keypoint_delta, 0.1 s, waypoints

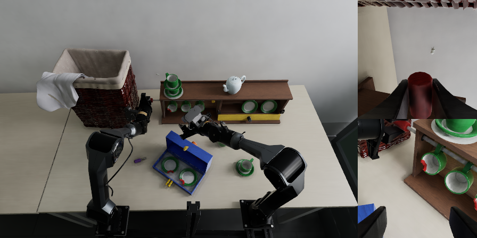R 14 804 519, -51 57 64, 75 -8 66, 65. L -181 847 678, 5 31 95, 0 -95 31, 23. Camera 998, -2 83 55, 100 3 0

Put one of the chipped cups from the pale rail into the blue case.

R507520519524487546539492510 L492500500491510496492490503
